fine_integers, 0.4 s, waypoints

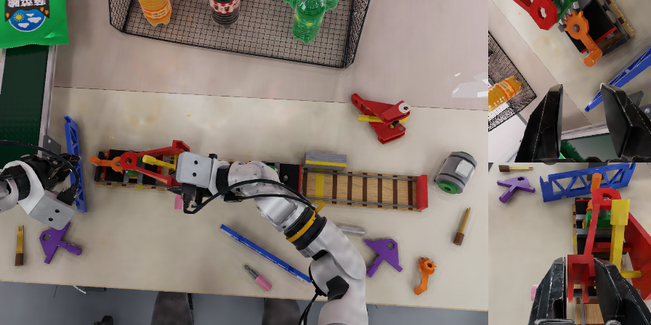R 303 105 91, 4 86 -51, 100 -6 -2, 20. L 316 275 135, 47 -34 -81, -53 63 -57, 29. Camera 139 -29 850, 26 1 -97, 3 -100 0
30261,10472,9050,-16505,-15399,-9225,1980,31560,27473,13483,-9943,25273,-7313,2857

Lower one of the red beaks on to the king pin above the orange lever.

30220,10423,8302,-16544,-15316,-9256,0,31564,27457,13474,-9935,25273,-7315,2862
